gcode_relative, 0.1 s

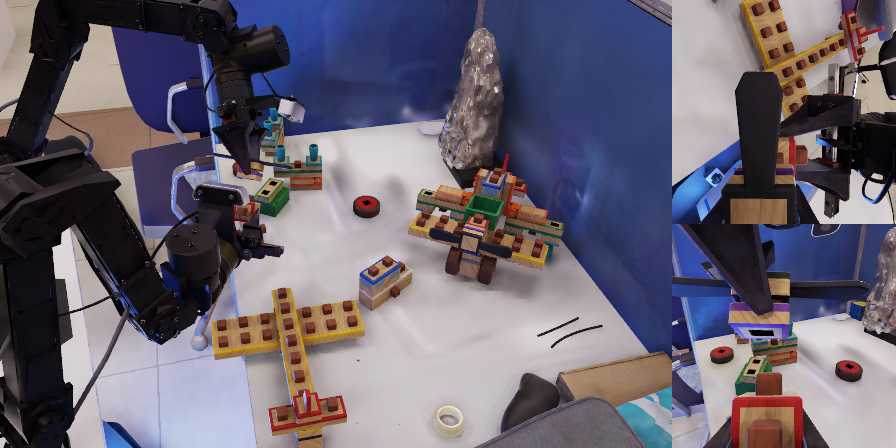R 339 -65 148, 62 79 -1, 79 -62 1, 31. L 362 -23 197, -8 -68 -73, -48 -61 63, 31. Camera 161 -819 740, 31 71 -63, 92 -40 0

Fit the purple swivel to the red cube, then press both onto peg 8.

T1 G91 G1 X0.0 Y0.0 Z0.0 A0.0 B0.0 C0.0 S0.0
T2 G91 G1 X-1.0 Y-2.2 Z-3.1 A0.0 B0.0 C0.0 S0.0
